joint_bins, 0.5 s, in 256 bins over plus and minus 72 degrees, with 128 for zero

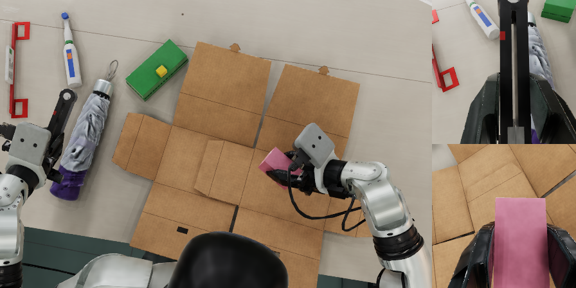R joints -50 -44 25 -14 46 68 47, 253 -27 75, 0 77 -64, 89 -30 -35, 37. L joints 42 47 64 -35 -48 51 -27, 175 353 98, 80 7 -59, -2 -99 -15, 23. Camera 77 26 922, 21 7 -98, 33 -95 0

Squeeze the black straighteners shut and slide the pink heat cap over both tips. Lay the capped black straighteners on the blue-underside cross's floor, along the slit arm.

119 134 127 153 133 129 142 0 132 116 138 105 129 116 124 17
